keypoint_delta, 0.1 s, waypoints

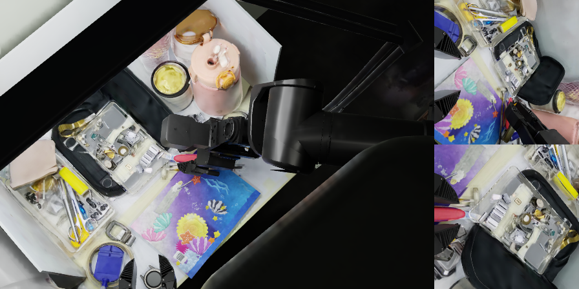R -60 971 212, -50 86 2, 4 0 100, 27. L -121 912 5, -12 62 78, 99 0 15, 41. Camera 1007, 0 97 24, 100 0 0

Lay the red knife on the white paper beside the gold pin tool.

R500507500501500495501500504 L500500499504500501495500499
